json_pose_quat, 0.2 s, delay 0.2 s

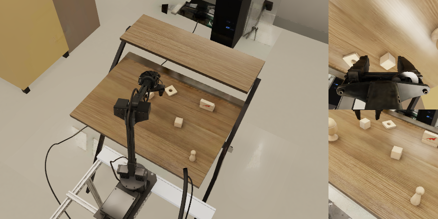R 350 132 82, 22 15 -96, -63 78 -2, 50. Camera -331 -321 1102, 50 29 -81, 50 -86 0
{"arm": {"position": [0.350, 0.132, 0.082], "rotation": [0.131, -0.333, 0.933, 0.034], "gripper": 0.050}}

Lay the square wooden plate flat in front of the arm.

{"arm": {"position": [0.401, 0.111, 0.073], "rotation": [0.082, -0.400, 0.913, 0.016]}}
